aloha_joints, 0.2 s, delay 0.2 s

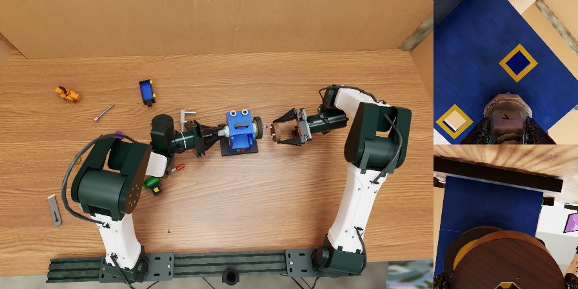R joints -11 144 100 -89 -68 34, 379 -170 74, -8 95 -30, -98 -13 -17, 59. L joints -14 120 42 59 57 -120, 374 19 89, 31 -93 -18, 72 10 69, 18. Camera 62 39 785, 37 -2 -93, -3 -100 1
[-0.241, 2.101, 0.736, 1.024, 0.994, -2.086, 0.20, -0.186, 2.514, 1.742, -1.553, -1.180, 0.602, 0.66]

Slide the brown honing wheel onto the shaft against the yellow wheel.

[-0.253, 2.105, 0.742, 1.023, 0.982, -2.086, 0.08, -0.167, 2.479, 1.729, -1.503, -1.261, 0.623, 0.21]
